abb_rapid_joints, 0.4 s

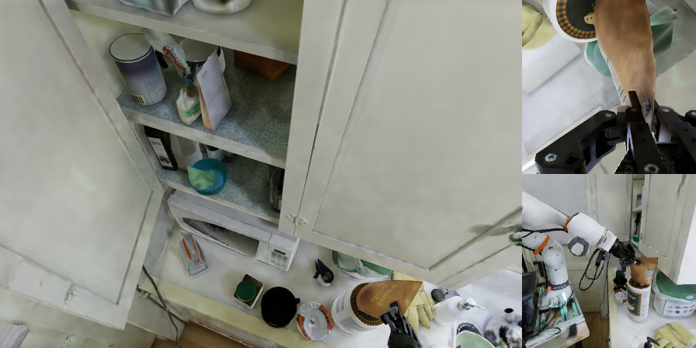R joints -5 -44 -54 -166 -20 183 15, 352 -345 376, 76 -30 -58, 62 60 50, 6. Camera 245 9 1252, 51 -6 -85, -11 -99 1
MoveAbsJ [-4.8,-43.7,-54.3,-165.8,-20.0,183.0,14.9], vmax, fine, tool0;
g_MoveTo 6.0;

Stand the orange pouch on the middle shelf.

MoveAbsJ [-7.0,-46.4,-49.8,-164.8,-19.9,178.7,17.3], vmax, fine, tool0;
g_MoveTo 0.4;
